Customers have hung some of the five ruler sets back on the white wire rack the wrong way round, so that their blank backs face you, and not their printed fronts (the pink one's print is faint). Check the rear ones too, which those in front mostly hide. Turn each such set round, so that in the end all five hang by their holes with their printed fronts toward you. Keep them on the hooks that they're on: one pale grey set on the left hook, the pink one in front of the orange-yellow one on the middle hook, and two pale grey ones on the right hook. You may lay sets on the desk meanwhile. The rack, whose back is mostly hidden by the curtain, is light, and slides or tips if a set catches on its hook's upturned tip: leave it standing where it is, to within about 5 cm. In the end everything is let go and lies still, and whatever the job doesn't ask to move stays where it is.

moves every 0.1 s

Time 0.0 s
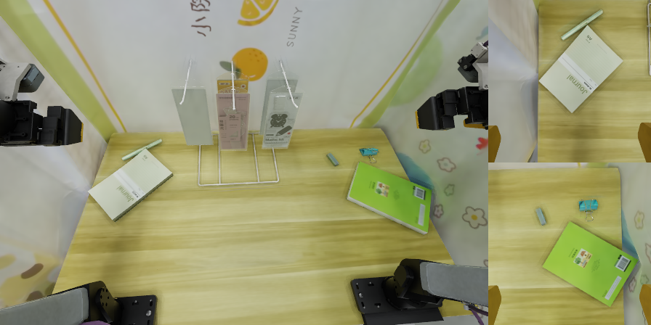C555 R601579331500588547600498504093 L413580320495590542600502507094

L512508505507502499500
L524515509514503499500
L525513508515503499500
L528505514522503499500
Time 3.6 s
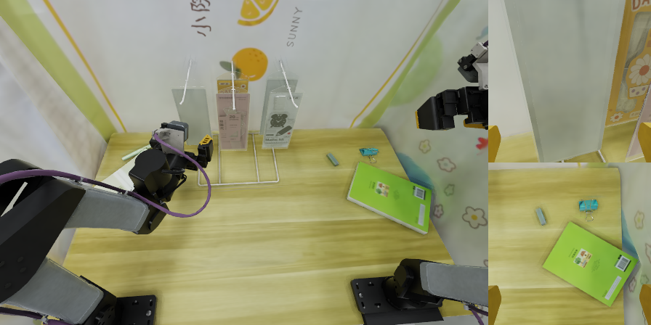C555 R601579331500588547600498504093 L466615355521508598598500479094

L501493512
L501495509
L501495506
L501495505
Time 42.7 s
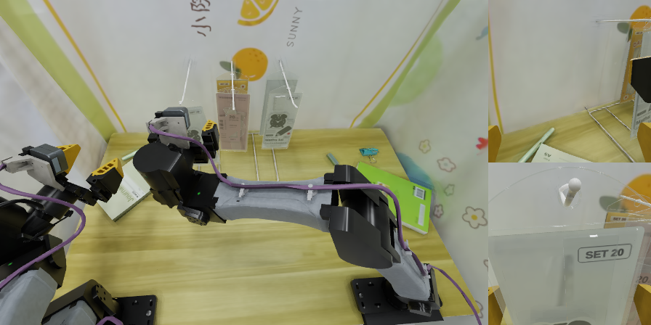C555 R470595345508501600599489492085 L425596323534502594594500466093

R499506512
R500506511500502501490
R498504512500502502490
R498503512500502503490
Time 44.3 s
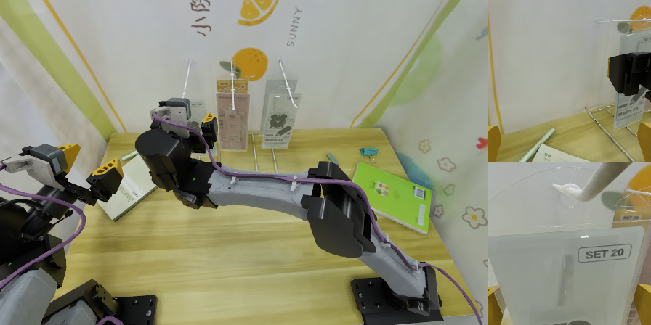C555 R469597354513500599599492487085 L425596323534502594594500466093

R499500500500500502510
R499500500500500502508
hold
R500503500
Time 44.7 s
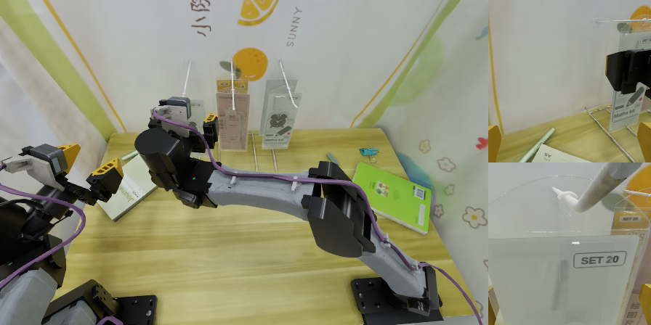C555 R469596354513500599599495487093 L425596323534502594594500466093

R500503500
R500503500
R500502500
R500502500
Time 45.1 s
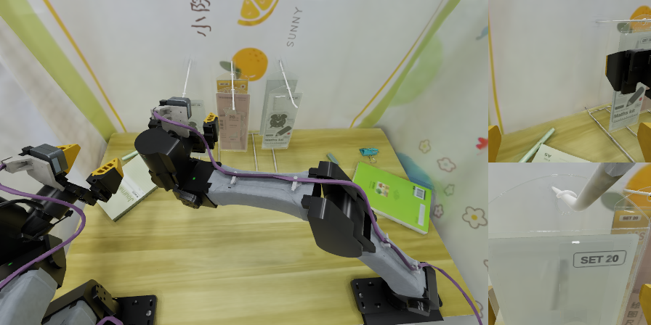C555 R469597354513500599599495487093 L425596323534502594594500466093

R500502500
hold
hold
hold
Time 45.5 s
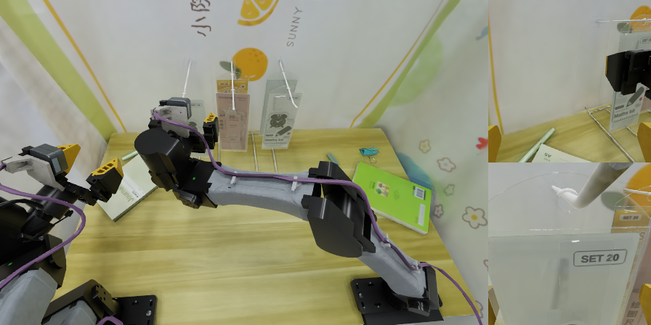C555 R469597354513500599599495487093 L425596323534502594594500466093

hold
R500501485500497497500
R500501470499494495500
R501501471499494495500
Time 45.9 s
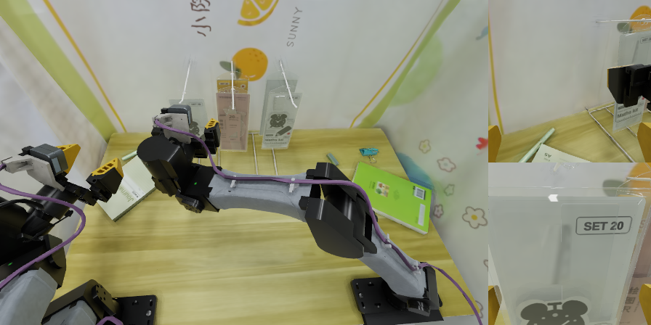C555 R469603352512502599599488488093 L425596323534502594594500466093

R501486462499492497500
R502470456500491500500
R505465465501493501500
R517471471501493503500
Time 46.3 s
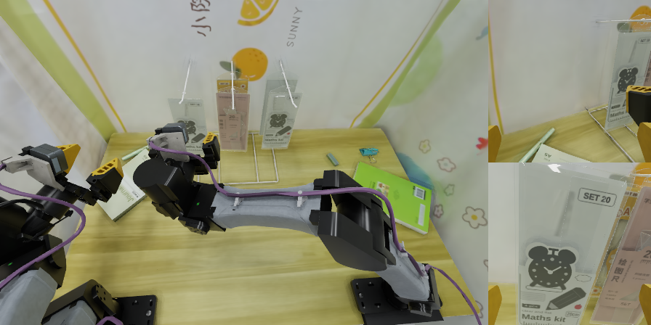C555 R469603341505503600598482496093 L425596323534502594594500466093

R530484479501494503500
R535491483501494503500
R535487490502494508500
R536484495503494511500
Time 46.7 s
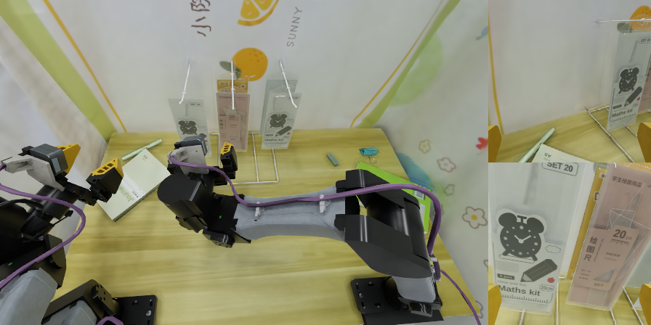C555 R480608336502505600597477499093 L425596323534502594594500466093

R540484498503494512500
R531481501503496512500
R531481502504496513500
R533483501504495513500
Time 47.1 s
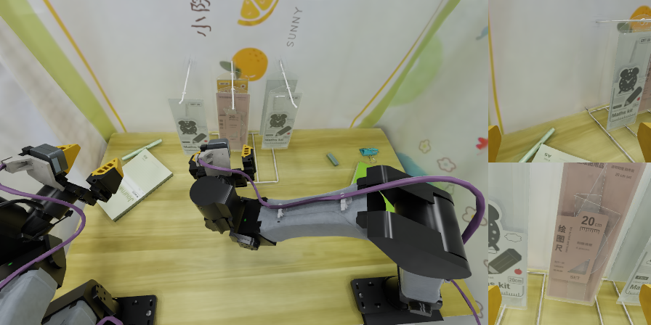C555 R491610336501505600598481500093 L425596323534502594594500466093

R541489499504494511500
R531484500504495511500
R530482501504495512500
R532484500504494512500
